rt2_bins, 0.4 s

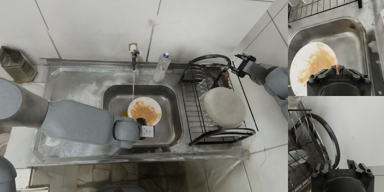R 641 -517 273, 80 -3 -60, 55 -38 75, 44. L 404 -133 45, 32 -41 -86, -93 2 -36, 7. Camera 147 -1 864, 46 -14 -88, -6 -99 12

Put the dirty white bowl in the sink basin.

0 128 128 128 128 128 128 146 134 90 85 127 129 89 255
